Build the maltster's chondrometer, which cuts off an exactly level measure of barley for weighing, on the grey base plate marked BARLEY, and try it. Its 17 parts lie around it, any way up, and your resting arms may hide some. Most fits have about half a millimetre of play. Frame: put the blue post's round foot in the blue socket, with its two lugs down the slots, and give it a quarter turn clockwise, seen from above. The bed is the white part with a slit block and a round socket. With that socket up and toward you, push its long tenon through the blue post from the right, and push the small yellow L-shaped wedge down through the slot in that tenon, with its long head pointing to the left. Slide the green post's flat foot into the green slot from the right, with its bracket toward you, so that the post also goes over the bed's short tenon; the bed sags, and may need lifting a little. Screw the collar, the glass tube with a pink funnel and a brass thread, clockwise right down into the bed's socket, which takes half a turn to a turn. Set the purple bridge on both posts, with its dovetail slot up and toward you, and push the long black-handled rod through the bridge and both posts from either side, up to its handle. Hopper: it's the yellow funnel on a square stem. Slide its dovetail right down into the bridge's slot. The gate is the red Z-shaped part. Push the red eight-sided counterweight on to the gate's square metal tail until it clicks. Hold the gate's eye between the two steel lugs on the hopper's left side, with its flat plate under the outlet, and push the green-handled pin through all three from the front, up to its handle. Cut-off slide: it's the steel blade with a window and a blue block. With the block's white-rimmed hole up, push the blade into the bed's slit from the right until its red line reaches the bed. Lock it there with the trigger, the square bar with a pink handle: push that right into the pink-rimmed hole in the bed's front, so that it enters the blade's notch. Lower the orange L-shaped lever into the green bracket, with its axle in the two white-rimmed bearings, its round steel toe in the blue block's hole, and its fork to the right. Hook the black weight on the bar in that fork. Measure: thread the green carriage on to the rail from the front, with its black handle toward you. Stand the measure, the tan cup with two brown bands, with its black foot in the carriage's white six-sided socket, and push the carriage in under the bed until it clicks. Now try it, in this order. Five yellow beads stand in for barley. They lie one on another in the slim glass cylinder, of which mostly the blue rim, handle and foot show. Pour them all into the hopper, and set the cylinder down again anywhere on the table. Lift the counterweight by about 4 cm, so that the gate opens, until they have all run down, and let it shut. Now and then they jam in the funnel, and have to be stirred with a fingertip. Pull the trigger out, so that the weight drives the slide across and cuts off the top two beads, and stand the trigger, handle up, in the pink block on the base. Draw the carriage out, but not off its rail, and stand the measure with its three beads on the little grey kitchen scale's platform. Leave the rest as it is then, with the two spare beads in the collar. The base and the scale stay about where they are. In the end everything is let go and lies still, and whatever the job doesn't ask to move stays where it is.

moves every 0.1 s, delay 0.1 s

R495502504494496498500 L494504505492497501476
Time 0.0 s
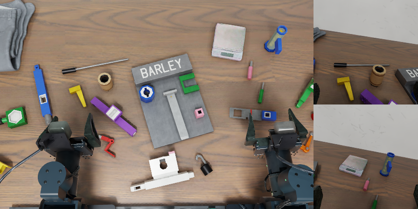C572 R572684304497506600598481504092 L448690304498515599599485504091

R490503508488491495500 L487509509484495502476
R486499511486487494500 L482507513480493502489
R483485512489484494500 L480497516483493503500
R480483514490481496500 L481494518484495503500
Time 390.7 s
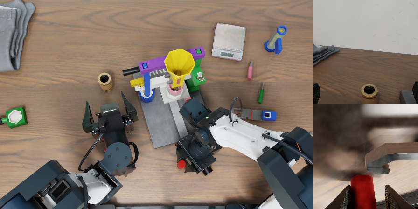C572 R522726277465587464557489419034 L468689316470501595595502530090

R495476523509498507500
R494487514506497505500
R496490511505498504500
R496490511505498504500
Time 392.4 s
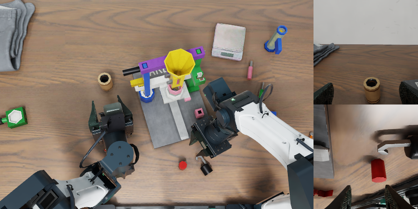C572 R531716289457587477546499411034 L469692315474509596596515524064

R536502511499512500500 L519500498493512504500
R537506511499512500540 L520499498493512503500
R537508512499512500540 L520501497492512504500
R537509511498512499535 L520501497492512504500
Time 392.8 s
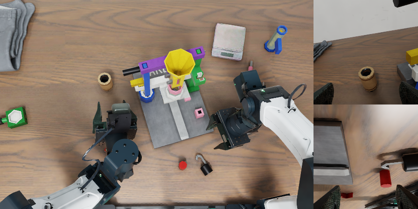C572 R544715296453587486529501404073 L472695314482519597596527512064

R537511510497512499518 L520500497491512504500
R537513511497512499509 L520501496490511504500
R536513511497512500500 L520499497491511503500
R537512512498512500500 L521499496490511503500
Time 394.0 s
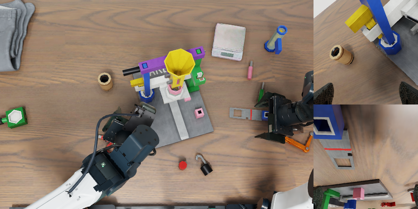C572 R576718309451587506490501401090 L484699307498561579582546466064

R508509499497501501500 L527507490480510504500
R503508498497500500500 L527508490480509504500
R499508497497499500500 L529509489479508504500
R499508497497499501500 L529510488478508504500
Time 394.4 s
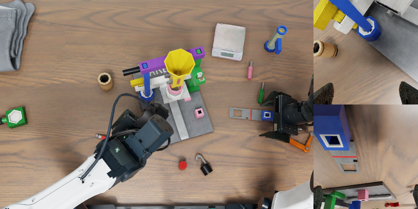C572 R578718309451587507488501401090 L490702303498578562574543449064

R499508497497499501500 L530509487478507504500
R499508497497499501500 L531510485478507504500
R499506498 L533511484477507504500
R500503499 L533512482477506504500
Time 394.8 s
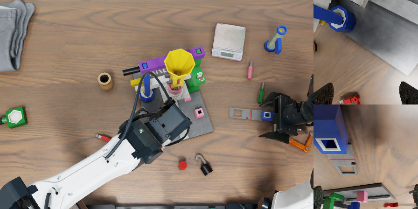C572 R578720309450587505488499401090 L497704299494591542567535434064

R500502499 L534513480477505504500
L535514478476505504500
L537515475476505504500
L538516472476505505500
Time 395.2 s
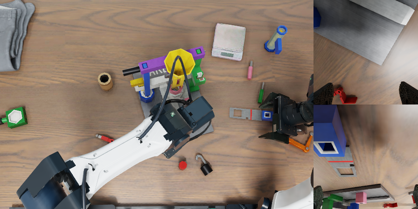C572 R578720308450587504489499401090 L508707293487598516559521422064

L537517469477505505500
L535516470480504504500
L526513476485503502500
L521511479488502502500
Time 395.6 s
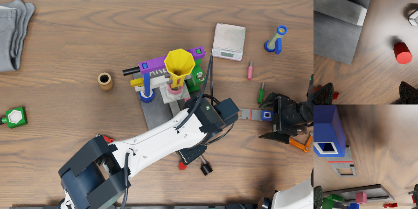C572 R578720308450587504489499401090 L517710286482598500554510417064

L517510480489502502500
L516512481490502503500
L511511485492501502500
L508512488494501502500
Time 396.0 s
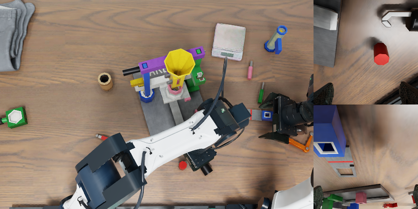C572 R578720308450587504489499401090 L521711281480598492552504415064

L506511489495500502500
L506512489495501502500
L505511490495500502500
L503512492496500502500
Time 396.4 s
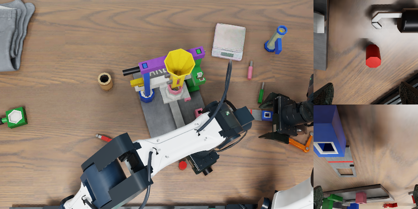C572 R578720308450587504489499401090 L522713280479597490552502414064

L502513492496500502500
L501515492497500502500
L500515493497500502500
L499513493497500503500
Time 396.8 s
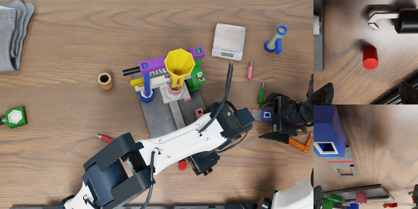C572 R578720308450587504489499401090 L523714279480597490552502414064

L497513492496500503500
L497513492496500503500
L497513492496500503500
L497513493497500503500
L497511494497500503500
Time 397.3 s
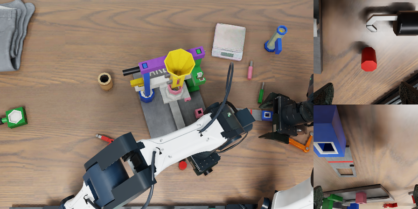C572 R578720308450587504489499401090 L523715279479597488552501414064

L498506495
L499502498
hold
hold
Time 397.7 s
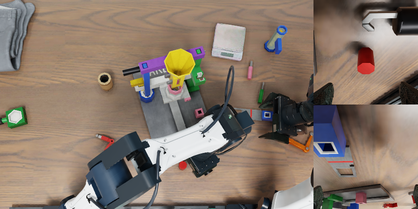C572 R578720308450587504489499401090 L523717278478597486552500414064

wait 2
L498509499
L497518498500501500500
L495522496
L495520496
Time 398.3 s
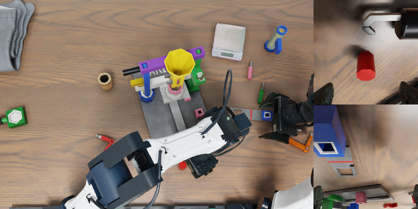C572 R578720308450587504489499401090 L522722277478597487552500414064

L496513497
L497510498
L498509499
L498509499
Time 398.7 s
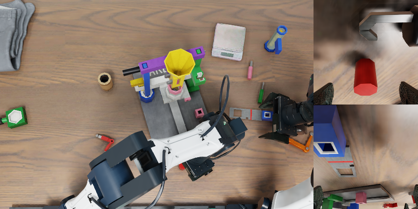C572 R578720308450587504489499401090 L521726276478597486551500414064

L498509499
L498509499
L498507499
L498506499
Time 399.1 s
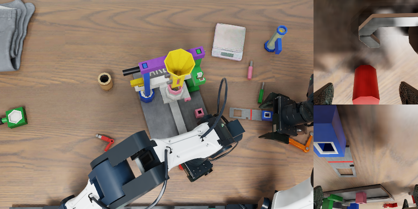C572 R578720308450587504489499401090 L520729276477596486551500414064

L499506499
L499504500
L499502500
hold
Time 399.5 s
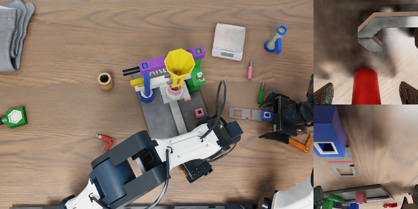C572 R578720308450587504489499401090 L519730275477596486551500414064

hold
hold
L501500500500501500460
L500500500500501500460
L500500500500501500460
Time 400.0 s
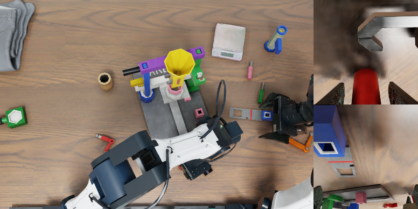C572 R578720308450587504489499401091 L520730275477596486551500414023

L501500500500501500475
L501500500500500500479
L500500500500500500479
L501500500500500500479
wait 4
R490500498503493497460 L499486503500500498490
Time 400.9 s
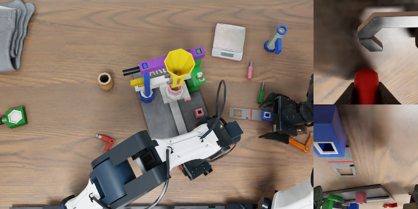C572 R578720308450587504489499401091 L520730275477596486551500414021

R480500497506486495460 L496473505500500496490
R474499494510480493476 L491466509500499489490
R471498490511477492494 L490461514500498481490
R473497489512477492500 L482462518501498475490
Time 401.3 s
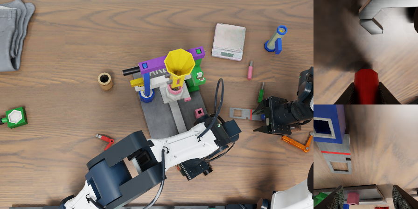C572 R571720308454589502505505400046 L517725276482597485552496414021

R474498489512477492500 L477469517501499474490
R474498488512476492500 L472472513502501474490
R474498488512476493500 L472472512502502473490
R475497488511476493500 L471469511505502472490
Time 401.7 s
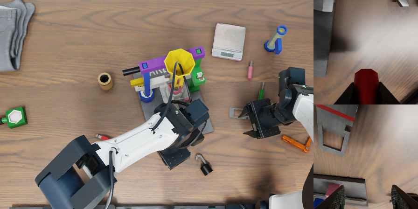C572 R562719305460592502531516406046 L508718282509599487552484416021

R476498488511476493500 L472468511507503472490
R476498488512476494500 L471467510510504473490
R476498488512477494500 L472467510511504474490
R485499490508483496500 L482475506509504481490
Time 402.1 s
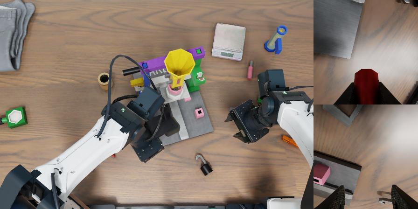C572 R553718302464593503554523419046 L496710287534594496550478416021

R485499491508484496500 L484475506511504482490
R484500491509482496500 L480473507513503482490
R485499491508484496500 L481474506512502484490
R485499491509484496500 L481471507515503484490
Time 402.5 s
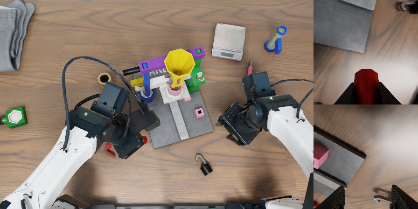C572 R547717301466594503568527432046 L489704291548587507547481414021

R483499490509483496500 L478472506515503484490
R485499491508485497500 L480475505514502487490
R485499491509484497500 L481472506516503487490
R483499491509483497500 L479470506518503487490
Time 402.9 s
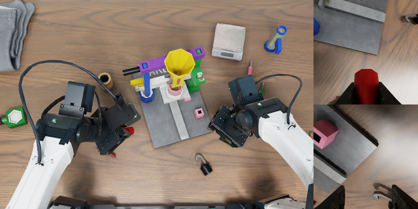C572 R541717299468595505579529446046 L481697295558580518547486413022

R485499491508484498500 L480472506517502488490
R484499492509484498500 L481469507520503489490
R483499492510483498500 L479466509521503489490
R484499491509484498500 L481466510521503490490
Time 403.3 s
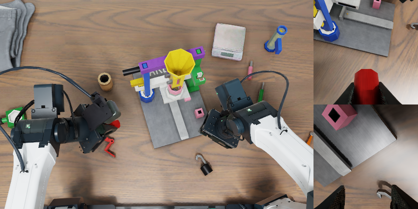C572 R535716297469595507587532463046 L472692298564571530549492413022

R484499491509484497500 L481460514524503490490
R483499491510483497500 L479456517526503490490
R484499492509484498500 L480460515523503491490
R483499493510483498500 L479460515524503491490
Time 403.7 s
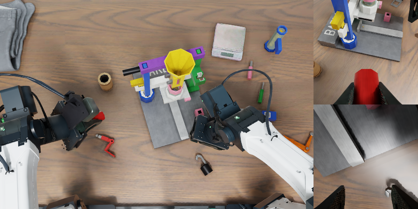C572 R528716294469595509593532483046 L463684302569558543551503414022

R480499493511481498500 L476458516526502491490
R483499493509484498500 L481462514524501493490
R481499494510483498500 L482463513524501494490
R476499495511481498500 L481462512523500493490
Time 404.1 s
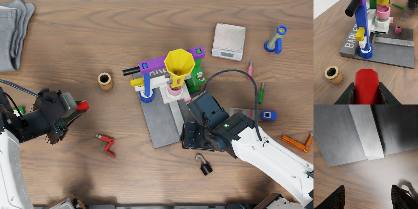C572 R521716292468594512595532504046 L455677306573545552552513416022

R469500494513478498500 L479464512522499493490
R467500495514477498500 L481465511521499494490
R464498497515477498500 L485468509519498495490
R462496498515477498500 L486470508518498496490
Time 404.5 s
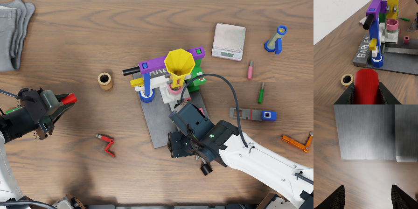C572 R512717289467593514592528527046 L450672309574535557554519418022

R460496498516477499500 L491475505514498497490
R459497498516477499500 L494480503511499499490
R458498497516477498500 L497482502509499499490
R456499496516477498500 L497484502507499499490
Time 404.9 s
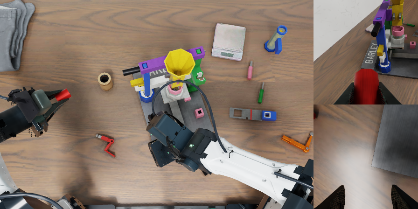C572 R497718286464592518581521555046 L449670310575529560555524420022

R455499496517478499500 L497485501506498499490
R457499495516480499500 L497485501506498499490
R471498498512486499500 L498487500505499499490
R475497498511488499500 L499490500504499500490
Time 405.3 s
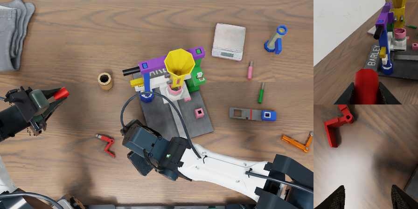C572 R486720283462590522568511572046 L448667310574526561556526421022

R475496499510490500500 L500494500503500501490
R473496497509490501500 L501497499
R477497498508491501500
R481497498507493501500
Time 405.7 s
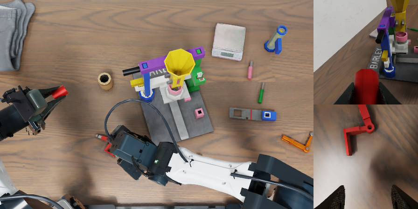C572 R481720282460589524562506578046 L448666310574525562556527422022

R483496499506494501500
R484496498506495501500
R485495499505495501500
R485496498505495501500
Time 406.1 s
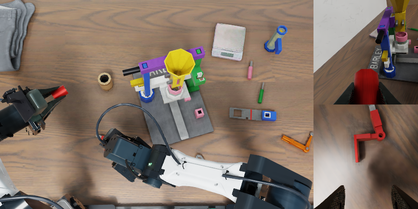C572 R477721282460588525558503582046 L448666310574525562556527422022

R485496498505496501500
R487496498504496501500
R490496499504497502500
R492495501503498502500
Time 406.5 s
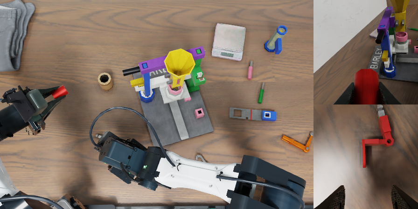C572 R475721281460588526555501584046 L448666310574525562556527422022

R494496500502499502500
R494496499
R494496499
R495496500
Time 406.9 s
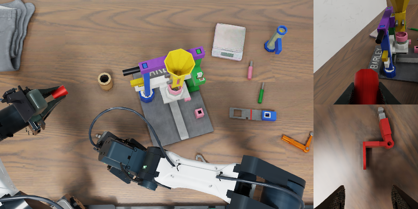C572 R474721281459587526554500584046 L448666310574525562556527422022

R496497501
R498499501
hold
hold
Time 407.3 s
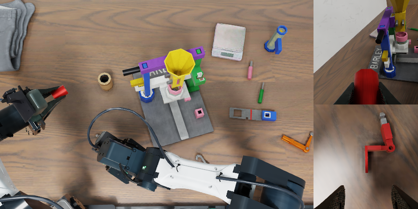C572 R473720281458587527554500584046 L448666310574525562556527422022

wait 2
R496508503
R492515506
R492520507
R495520507
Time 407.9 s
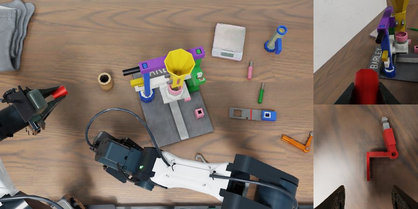C572 R470725282458586527554500584046 L448666310574525562556527422022

R497512506
R497509505
R496507505
R497508505
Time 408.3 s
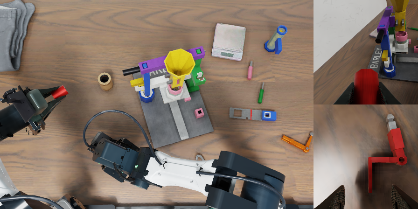C572 R469728283457586527553500585046 L448666310574525562556527422022

R498509504
R499509504
R499507504
R500506504
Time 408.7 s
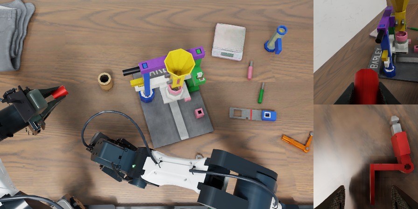C572 R468730283458586527553499585046 L448666310574525562556527422022

R499505504
R500503504
R501502504
R502501503
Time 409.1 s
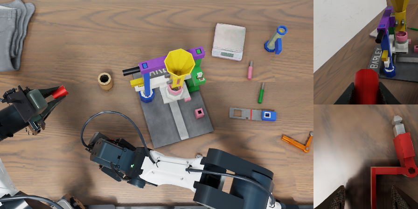C572 R467731284458586527553499585046 L448666310574525562556527422022

R502501503
R502502503
R502502503
R502502503
R502501502
hold
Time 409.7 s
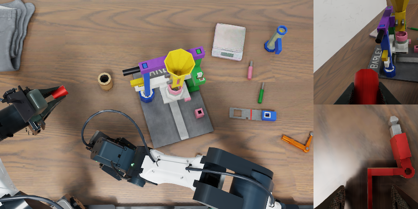C572 R467731285458586527554499584046 L448666310574525562556527422022

hold
hold
hold
hold
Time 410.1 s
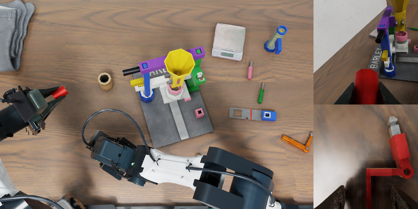C572 R467731284458587527553500585046 L448666310574525562556527422022

hold
R501500500500501500460
R501500500500501500460
R501501500500501500478
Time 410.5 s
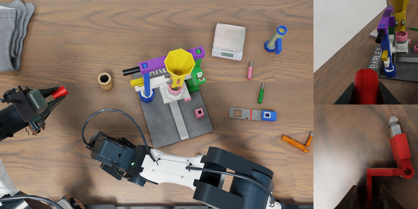C572 R467731284457586527553500585004 L448666310574525562556527422022

hold
hold
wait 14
R504490501501500500498 L514498497499505502490
R508480503502501500498 L529497493498511504490
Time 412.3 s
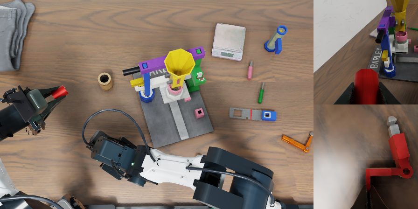C572 R467731285457586527554500584003 L448666310575526562555528421022

R510472505 L537496491498514506490
R519465510505504503498 L539496490498515507490
R524459516508506507498 L539497489497515507490
R525461517508506507498 L534498490497514506490
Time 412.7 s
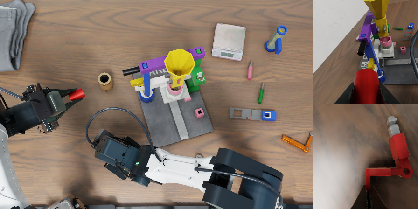C572 R475726286460586531558497582003 L463663307583532545535532412022

R527464518510507507498 L530499491496513505490
R531468516511507507498 L528500492496513505490
R537469515511508506498 L529500491497513506490
R526473513509506504498 L520501494497509504490
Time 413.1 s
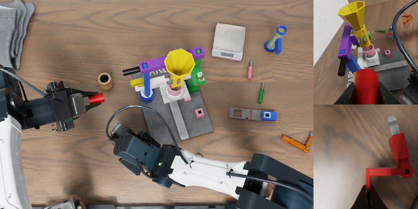C572 R485720290458581541564494577003 L473662304587536533521534408022

R525471511510506504498 L520502494497509504490
R528471509511506505498 L523500494498511505490
R536468509512507505498 L528500493498513505490
R526471509511505504498 L520502495497509504490
